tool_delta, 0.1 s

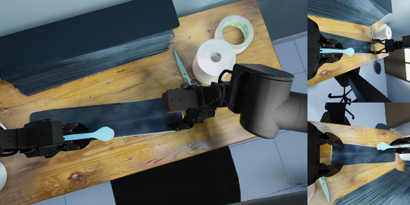R 50 859 109, -48 88 -7, -14 0 99, 60. L -183 799 39, 58 81 8, 13 1 -99, 14. Camera 875, 0 99 16, 100 0 0

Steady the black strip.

R500500500500500500501 L496536505499509499486
